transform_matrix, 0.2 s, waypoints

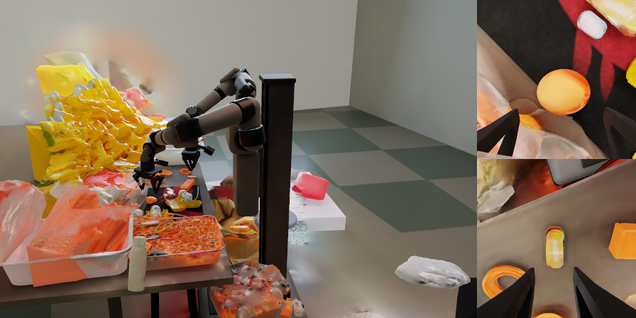R 249 -251 52, 0 0 -100, 31 95 0, 33. L 432 -20 53, 0 -1 -100, -79 62 -1, 73. Base. Camera 278 1784 833, -11 -93 -34, -99 12 0
right matrix: -0.949 0.314 0.004 0.249 0.314 0.949 -0.002 -0.251 -0.005 -0.001 -1.000 0.052; gripper: 0.033
left matrix: -0.617 -0.787 0.005 0.432 -0.787 0.617 -0.011 -0.020 0.006 -0.010 -1.000 0.053; gripper: 0.073
base: 0.000 0.000 0.000

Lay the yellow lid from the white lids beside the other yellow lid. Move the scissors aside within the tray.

right matrix: -0.949 0.314 0.004 0.249 0.314 0.949 -0.003 -0.251 -0.004 -0.001 -1.000 0.052; gripper: 0.035
left matrix: -0.623 -0.782 0.007 0.431 -0.782 0.623 -0.014 -0.017 0.006 -0.014 -1.000 0.069; gripper: 0.074
